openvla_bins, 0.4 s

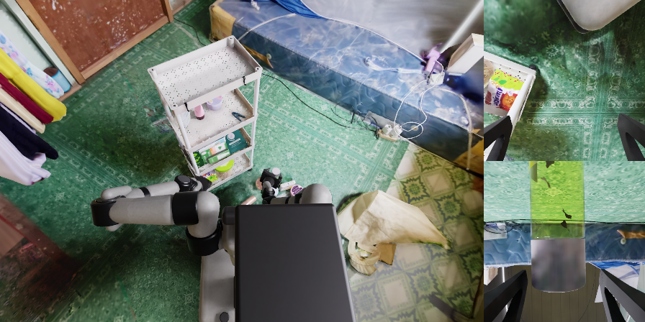R 185 63 1465, 41 -49 77, -88 -42 21, 63. L -198 158 1196, -3 45 89, -55 74 -39, 89. Camera 1494, 0 -46 -89

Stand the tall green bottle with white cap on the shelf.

131 127 137 130 127 128 180 128 128 128 128 128 128 253
